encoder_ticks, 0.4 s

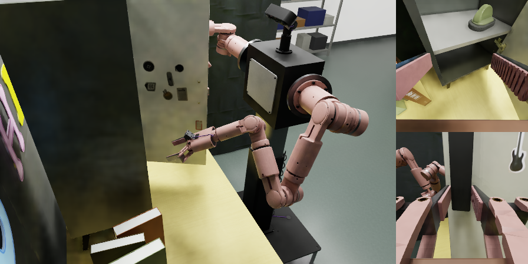R joints 4 71 -57 -130 -67 82 139, 288 -86 482, 27 96 9, 96 -27 0, 29. L joints -110 -87 148 -135 22 90 -46, 490 140 396, 75 -44 -48, -48 -88 5, 81. Camera 691 1009 1090, -28 -78 -56, -94 34 0
2089,2858,1402,567,1281,2985,3634,29,798,1060,3733,513,2299,3071,1529,81

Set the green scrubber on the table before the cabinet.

2097,2820,1328,589,1176,2983,3699,0,807,1018,3742,531,2337,3042,1566,81
